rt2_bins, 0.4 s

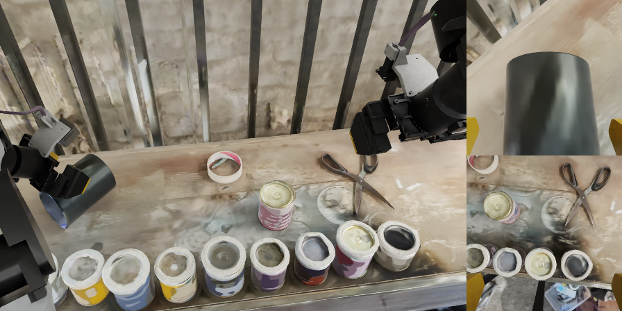R 271 -253 304, 47 1 -88, 0 -100 -2, 94. L 533 276 114, 45 -49 -75, -77 -63 -6, 94. Camera -73 84 679, 69 -18 -70, -26 -97 0

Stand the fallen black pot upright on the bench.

0 128 128 128 128 128 128 0 129 128 116 127 128 127 0
